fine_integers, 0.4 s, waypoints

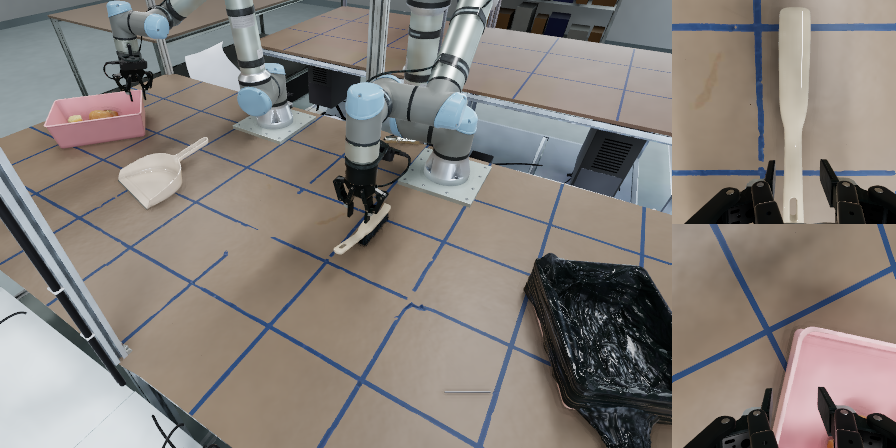R 313 -777 136, 9 -6 -99, 90 -43 11, 44. L 479 292 132, 0 0 -100, -1 100 0, 45. Camera 1158 643 763, -64 -40 -65, -53 85 0
31269,-77666,13569,25789,16181,716,4448,47862,29229,13162,103,-31410,23,4491

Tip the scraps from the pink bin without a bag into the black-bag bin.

27402,-81688,13434,27339,13134,874,4455,47870,29226,13176,106,-31415,21,4522
